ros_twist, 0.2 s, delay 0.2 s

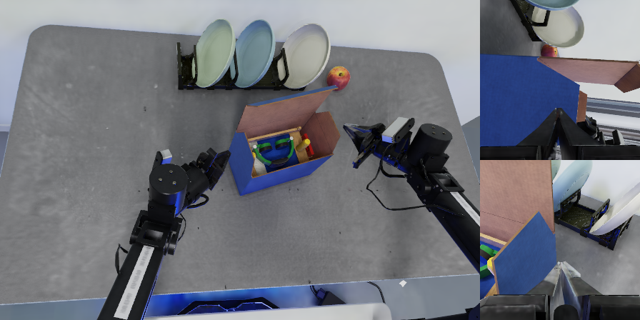R 488 -195 193, 69 60 -41, 64 -76 -4, 0. L 404 109 208, 68 -68 -26, 18 -19 96, 0. Camera 145 206 860, 35 -18 -92, -5 -98 17

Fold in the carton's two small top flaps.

right_twist: {linear: {x: -0.033, y: 0.121, z: -0.004}, angular: {x: -0.01, y: 0.01, z: -0.03}}
right_gripper: {position: 0.000}
left_twist: {linear: {x: 0.037, y: -0.121, z: -0.027}, angular: {x: 0.00, y: 0.01, z: -0.01}}
left_gripper: {position: 0.000}
